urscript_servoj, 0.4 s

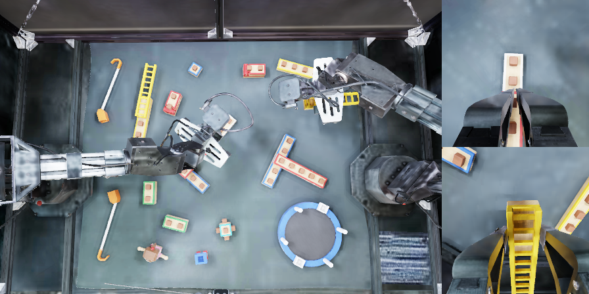R joints -43 -7 28 0 69 -47, 199 -247 117, 0 -2 -100, 100 8 -1, 30. L joints 7 14 20 39 35 -75, 127 11 71, 41 -38 -83, -63 -78 4, 0. Camera 0 -7 853, 11 1 -99, 0 -100 -1
servoj([-0.7484, -0.1272, 0.4961, 0.0025, 1.1982, -0.8139]) # right
rq_move(130) # right
servoj([0.1189, 0.2422, 0.3577, 0.6890, 0.6105, -1.3024]) # left
rq_move(255) # left

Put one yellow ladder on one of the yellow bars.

servoj([-0.9847, -0.1249, 0.5399, 0.0132, 1.1484, -0.8404]) # right
rq_move(255) # right
